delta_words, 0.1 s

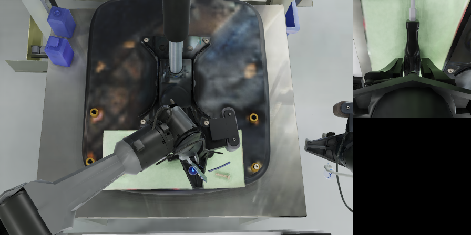R 322 792 203, 5 88 48, -99 0 10, 23. L 46 836 185, 22 98 3, -13 -1 99, 25. Camera 919, 0 95 30, 100 0 0

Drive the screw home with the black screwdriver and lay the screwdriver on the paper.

R right 0 tipaway 0 open 1 L right 21 up 52 away 4 tipaway 7 ccw 3 tipright 12 close 25
